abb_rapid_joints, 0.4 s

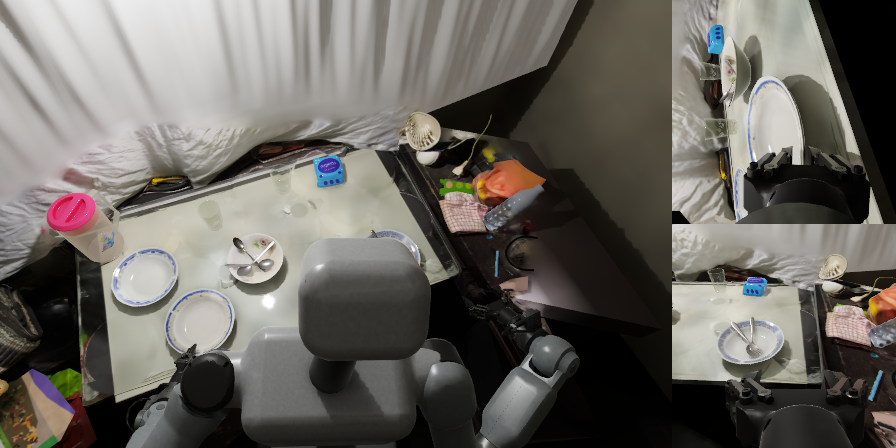R joints 84 -74 -85 117 3 -29 -79, 298 -455 227, 76 29 -58, 37 -93 2, 89. L joints 131 -57 -48 -104 58 -6 -16, 189 426 34, 82 -6 -57, -57 4 -82, 23. Camera -142 9 1372, 51 -3 -86, -2 -100 3
T_ROB_R: MoveAbsJ [84.1,-74.2,-84.9,116.9,3.1,-29.0,-79.2], vmax, fine, tool0;
T_ROB_R: g_MoveTo 89.4;
T_ROB_L: MoveAbsJ [130.9,-56.5,-47.6,-104.4,58.4,-5.9,-15.8], vmax, fine, tool0;
T_ROB_L: g_MoveTo 22.9;

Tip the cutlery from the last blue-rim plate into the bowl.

T_ROB_L: MoveAbsJ [135.9,-57.6,-50.0,-106.4,58.4,-6.8,-18.1], vmax, fine, tool0;
T_ROB_L: g_MoveTo 24.1;
